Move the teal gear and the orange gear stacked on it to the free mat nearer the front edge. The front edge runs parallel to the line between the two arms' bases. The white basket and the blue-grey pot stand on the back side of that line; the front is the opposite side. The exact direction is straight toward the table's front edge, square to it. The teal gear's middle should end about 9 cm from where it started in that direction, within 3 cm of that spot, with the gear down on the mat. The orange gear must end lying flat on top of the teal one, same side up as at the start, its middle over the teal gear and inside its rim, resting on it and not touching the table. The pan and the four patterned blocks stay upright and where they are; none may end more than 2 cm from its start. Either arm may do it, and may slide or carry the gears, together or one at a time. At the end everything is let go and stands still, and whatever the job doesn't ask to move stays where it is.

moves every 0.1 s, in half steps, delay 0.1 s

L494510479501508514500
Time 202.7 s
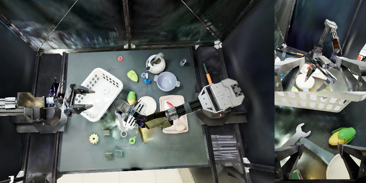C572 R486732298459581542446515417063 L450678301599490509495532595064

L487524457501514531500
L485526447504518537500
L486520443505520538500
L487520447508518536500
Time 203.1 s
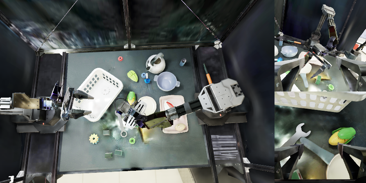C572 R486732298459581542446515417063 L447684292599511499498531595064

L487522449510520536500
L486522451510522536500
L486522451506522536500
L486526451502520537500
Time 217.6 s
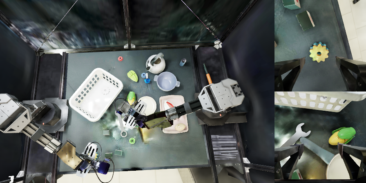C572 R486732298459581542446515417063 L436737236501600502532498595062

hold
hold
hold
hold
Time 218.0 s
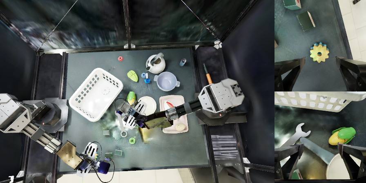C572 R486732298459581542446515417063 L437737236501600502532498595062

hold
hold
hold
hold
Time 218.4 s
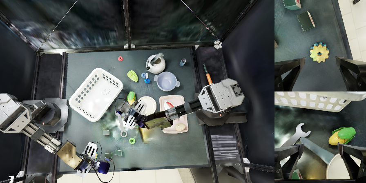C572 R486732298459581542446515417063 L437737236501600502532498595062

hold
hold
hold
hold
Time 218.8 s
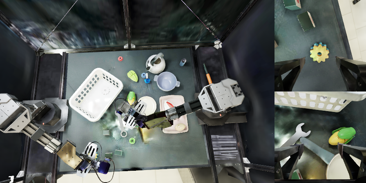C572 R486732298459581542446515417063 L437737236501600502532498595062

hold
hold
hold
hold
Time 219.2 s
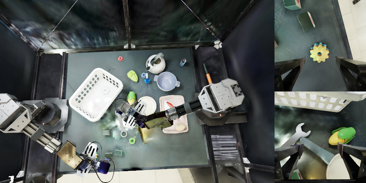C572 R486732298459581542446515417063 L437737236501600502532498595062

done
